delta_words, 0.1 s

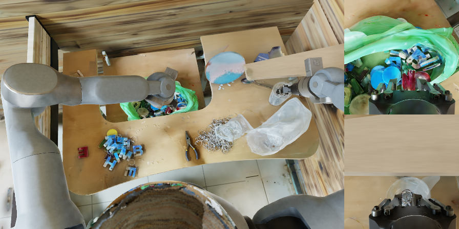R 460 879 421, -3 94 34, 100 0 9, 23. L -17 939 377, 7 98 16, 92 0 -39, 41. Camera 1001, 0 94 34, 100 0 0

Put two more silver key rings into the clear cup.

R down 5 tipaway 0 open 15 L right 1 down 2 near 1 close 41
